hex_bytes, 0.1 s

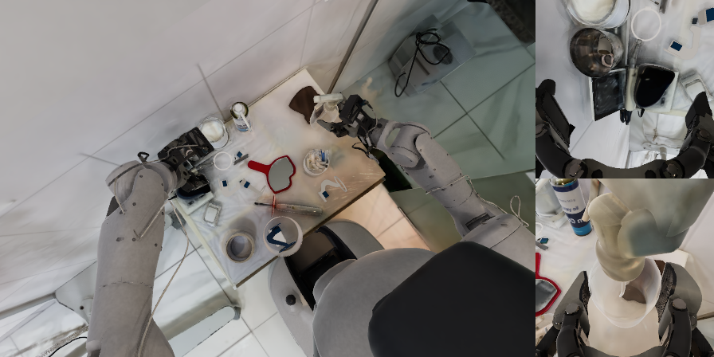R 166 842 293, -82 32 48, 50 0 87, 70. L -213 802 130, 16 92 36, 62 19 -76, 120. Camera 995, 0 99 11, 100 0 0

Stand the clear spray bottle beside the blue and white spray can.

8267D98A881A8067FE957800800800800800800015
